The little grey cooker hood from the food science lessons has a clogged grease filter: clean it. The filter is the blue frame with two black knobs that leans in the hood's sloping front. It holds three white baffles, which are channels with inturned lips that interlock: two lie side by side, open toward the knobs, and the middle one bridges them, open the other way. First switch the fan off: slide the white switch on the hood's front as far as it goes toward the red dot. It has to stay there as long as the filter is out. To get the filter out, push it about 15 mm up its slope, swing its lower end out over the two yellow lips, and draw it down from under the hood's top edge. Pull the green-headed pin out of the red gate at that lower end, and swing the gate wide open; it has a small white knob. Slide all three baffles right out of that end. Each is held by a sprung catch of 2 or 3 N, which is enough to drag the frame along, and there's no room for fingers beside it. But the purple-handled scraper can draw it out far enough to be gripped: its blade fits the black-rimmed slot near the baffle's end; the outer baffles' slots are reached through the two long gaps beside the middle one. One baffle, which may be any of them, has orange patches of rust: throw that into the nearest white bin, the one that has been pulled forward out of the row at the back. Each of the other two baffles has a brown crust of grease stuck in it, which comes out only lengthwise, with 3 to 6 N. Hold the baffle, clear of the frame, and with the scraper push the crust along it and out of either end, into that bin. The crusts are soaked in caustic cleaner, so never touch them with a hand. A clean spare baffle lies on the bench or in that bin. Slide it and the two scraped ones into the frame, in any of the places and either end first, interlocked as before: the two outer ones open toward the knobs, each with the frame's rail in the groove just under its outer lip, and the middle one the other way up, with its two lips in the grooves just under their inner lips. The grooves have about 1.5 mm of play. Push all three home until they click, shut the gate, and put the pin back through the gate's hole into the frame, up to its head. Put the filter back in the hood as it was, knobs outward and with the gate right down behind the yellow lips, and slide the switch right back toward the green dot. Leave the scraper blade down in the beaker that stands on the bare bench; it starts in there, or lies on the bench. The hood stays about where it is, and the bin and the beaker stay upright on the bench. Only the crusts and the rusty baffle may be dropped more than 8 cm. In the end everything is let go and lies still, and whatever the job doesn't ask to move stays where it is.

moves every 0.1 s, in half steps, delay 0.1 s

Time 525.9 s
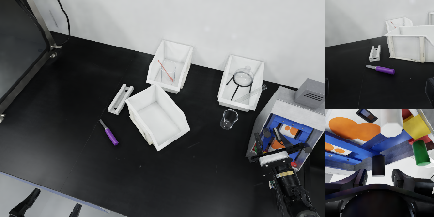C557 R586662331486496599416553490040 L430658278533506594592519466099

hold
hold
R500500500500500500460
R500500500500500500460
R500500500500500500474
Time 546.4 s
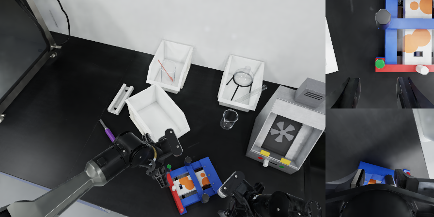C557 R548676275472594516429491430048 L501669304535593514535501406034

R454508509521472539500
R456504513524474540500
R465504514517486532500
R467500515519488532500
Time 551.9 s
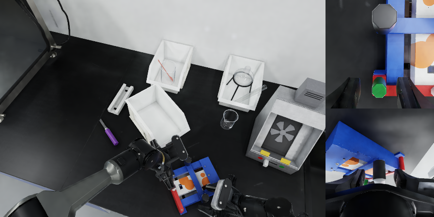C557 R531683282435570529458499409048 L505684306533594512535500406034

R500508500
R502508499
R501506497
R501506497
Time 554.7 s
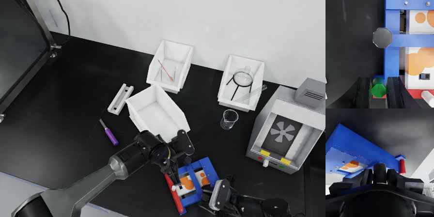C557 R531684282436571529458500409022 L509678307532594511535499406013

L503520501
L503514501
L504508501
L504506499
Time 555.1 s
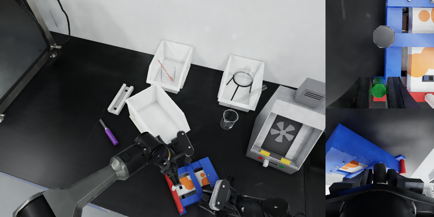C557 R531684282436571529458500409022 L509680307532594511536499407013

L504506499
L502504499
L502504499
hold
hold
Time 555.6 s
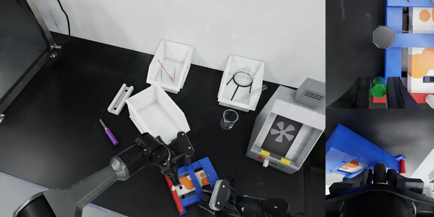C557 R531684282436571529458500409022 L509681307532594511535499406013

hold
L473502490
L445502480
L446498482
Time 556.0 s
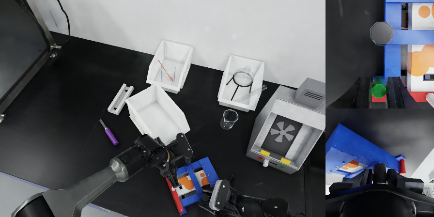C557 R531684281435571529459500409022 L507681306532594511534500406013

L434498473
R508500506500508500490 L421504465
R509500508500510500490 L433508470
R511500507500508500490 L439508461
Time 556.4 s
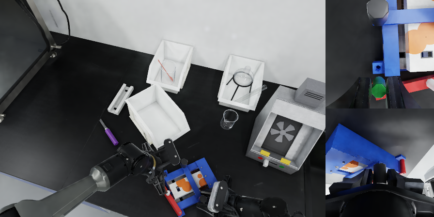C557 R529684281434570527462500408022 L496681300532594512534500406013

R510500505500508500490 L445506455
R508500504500506500490 L455504460
R505500503 L459506453
L460506444
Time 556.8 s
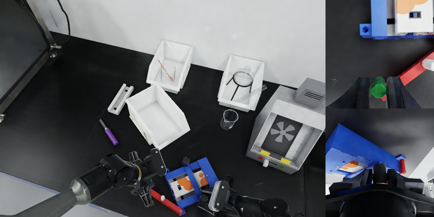C557 R530684281435570529459500409022 L488680293533594512534501406013

L467508450
L474510441
L479510431
L482512441
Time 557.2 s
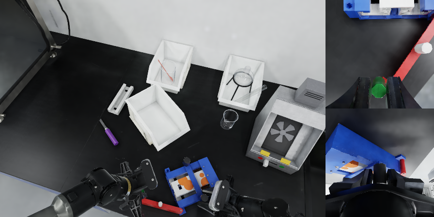C557 R530684282435570530459500409022 L483680284534593512534500406013

L487514437497496503490
L492514431497498503490
L495514441497498503490
L503514438496498506490
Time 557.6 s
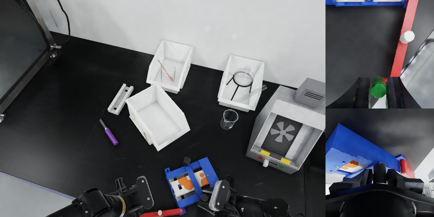C557 R531684282435570530458500409022 L482679272535593512534500406013

L511516433497496505490
L511516444497496505490
L518516441497496505490
L526516439
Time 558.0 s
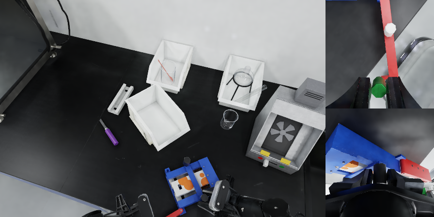C557 R531684282435570530458500409022 L484679262535593512534499406013

L525516448
L534514451
L549512450
L546514460
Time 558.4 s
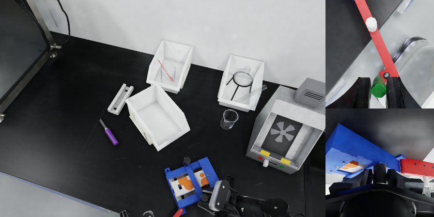C557 R531684282435570530458500409022 L488679251535593511535498406013

L551514464
L558516464500500506490
L550516473500500506490
L555516475503500508490
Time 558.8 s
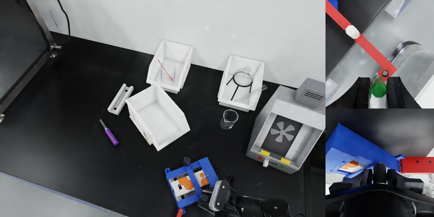C557 R531684282435570530458500409022 L497679244536593510535497406013

L564514477503498508490
L556514484503498508490
L516490505503498508490
L480466523505498509490
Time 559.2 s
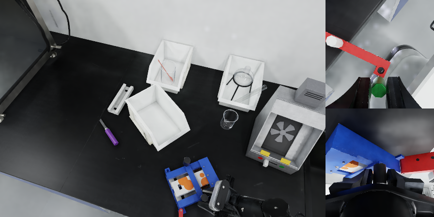C557 R531684282435570530458500409022 L507679239536593509535496406013

L466454532505500509490
L474456555504500505490
L483466575504500505490
L488478578502500506490
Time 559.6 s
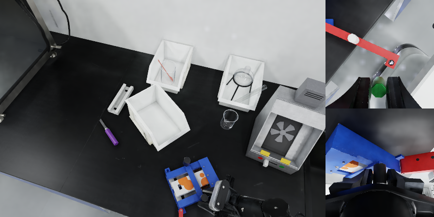C557 R531684282435570530458500409022 L503671244535593511535498406013

L494490584502500506490
L501498586
L506502589
L507508590503500508490
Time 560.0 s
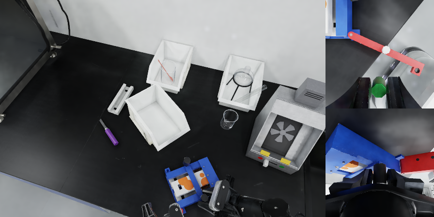C557 R531684282435570530458500409022 L503667257536593511535498406013

L508512592501500508490
L507512590500500506490
L507510590
L507508590
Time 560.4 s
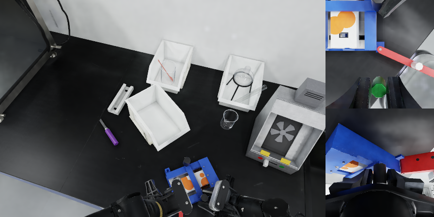C557 R531684282435570530458500409022 L504667271535593512535499406013

L508508588
L508508588
L506506589
L505504585499500504490
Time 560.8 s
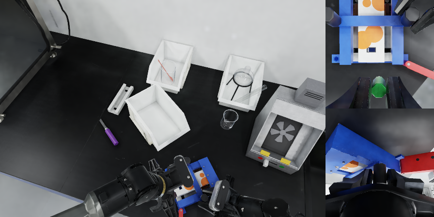C557 R531684282435570530458500409022 L506667286534593512534500406013

L501514578
L499524568
L497528556
L497522541
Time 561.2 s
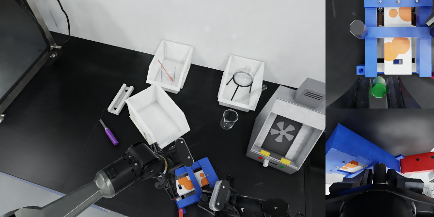C557 R531684282435570530458500409022 L507670298533593513534501406013

L497520530
L497520522
L496520520
L497518518
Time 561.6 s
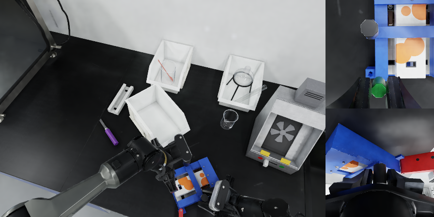C557 R531684282435570530458500409022 L506673302532594512533500406013

L497518516
L496520514
L496520514
L496518514
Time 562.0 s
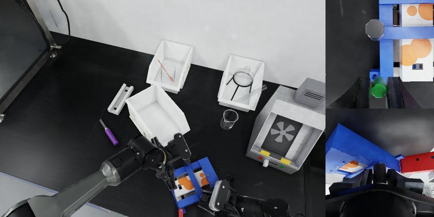C557 R531684282435570530458500409022 L506675304533594512533500406013

L497512509
L496508508
L497506505
L497506505
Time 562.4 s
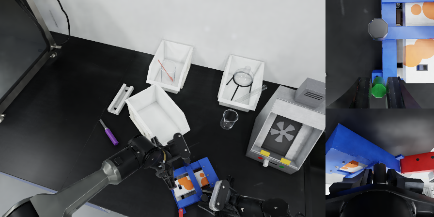C557 R531684282435570530458500409022 L506677305533594512533500406013

L497506505
L497504505
L497504503
hold
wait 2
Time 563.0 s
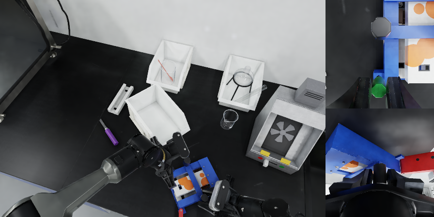C557 R531684282435570530458500409022 L505678305533594511534499406013

hold
L498504501
L496508501500498500490
L496512499
L494512500
L496506501
hold
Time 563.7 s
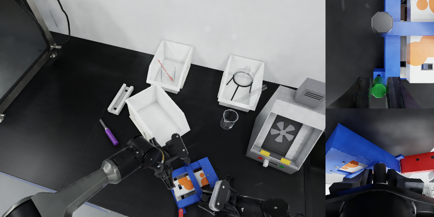C557 R531684282435570530458500409022 L505680305532594511535499406013

L500506500
L500514500
L500512500
L502514499
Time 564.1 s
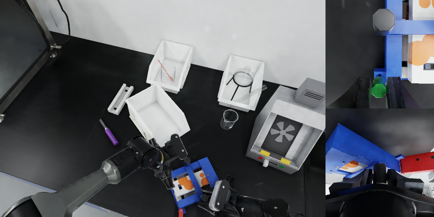C557 R531684282435570530458500409022 L504681305533594512535499406013

L502516499
L502516499
L500518500
L500518500
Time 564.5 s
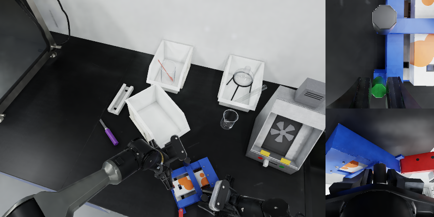C557 R531684282435570530458500409022 L504683305533594512535499406013

L502518499
L500512500
L500506500
hold
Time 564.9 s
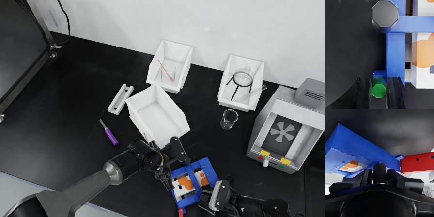C557 R531684282435570530458500409022 L504685305533594512535499406013

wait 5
R500500500500500500527 L500502500501498502517
R500500500500500500527 L500502500501498502517
R500500500500500500522 L500502500501498502514
hold
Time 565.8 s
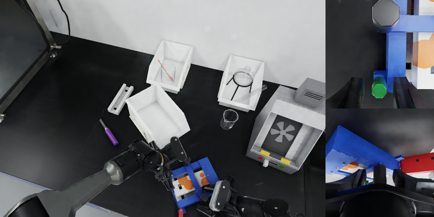C557 R531684281436570530458500409047 L504686305532594512536499407029

hold
L500496500
L502496499
R509486495 L496468493
